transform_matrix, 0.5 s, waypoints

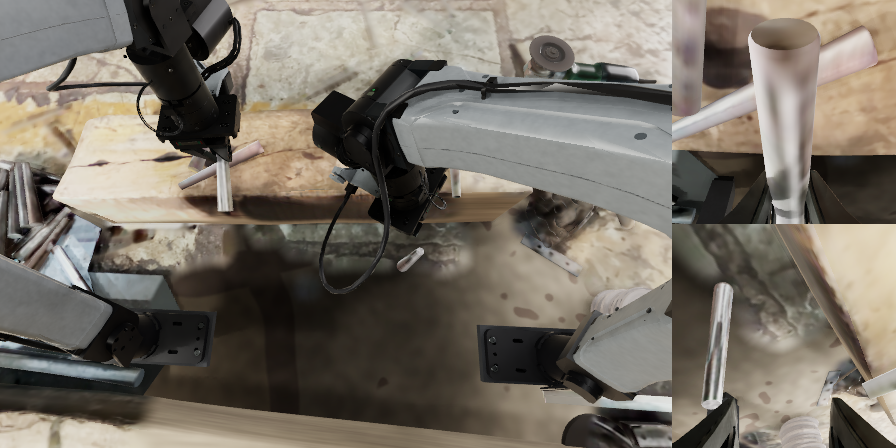R 205 -100 58, 1 -32 -95, 88 -44 15, 45. L 280 204 80, -12 -1 -99, 10 -99 0, 18. Camera 47 2 533, 27 3 -96, 4 -100 -2
right matrix: 0.469 0.883 0.006 0.205 0.838 -0.443 -0.317 -0.100 -0.278 0.154 -0.948 0.058; gripper: 0.045
left matrix: 0.987 0.103 -0.120 0.280 0.102 -0.995 -0.010 0.204 -0.121 -0.003 -0.993 0.080; gripper: 0.018

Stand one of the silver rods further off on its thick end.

right matrix: 0.668 0.727 0.160 0.253 0.744 -0.660 -0.107 -0.102 0.028 0.191 -0.981 0.070; gripper: 0.033
left matrix: 0.967 0.055 0.247 0.257 0.061 -0.998 -0.014 0.147 0.246 0.028 -0.969 0.086; gripper: 0.000
